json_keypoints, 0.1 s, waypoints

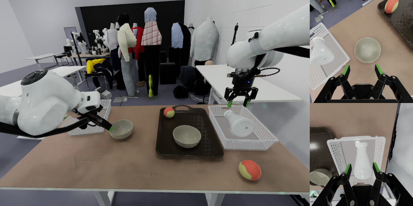R 606 -438 124, 0 -1 -100, -4 -100 1, 75. L 484 233 105, 47 -17 -87, -50 -86 -11, 89. Camera -15 -42 496, 88 5 -48, 3 -100 -5
{"right": {"points": [605.7, -437.1, 244.4, 607.5, -390.6, 124.0, 603.8, -485.6, 124.8]}, "left": {"points": [427.7, 252.8, 209.3, 457.0, 186.1, 99.5, 511.5, 279.5, 111.2]}}

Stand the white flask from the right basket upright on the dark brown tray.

{"right": {"points": [656.3, -413.0, 197.2, 635.3, -386.3, 72.7, 633.2, -480.2, 89.4]}}
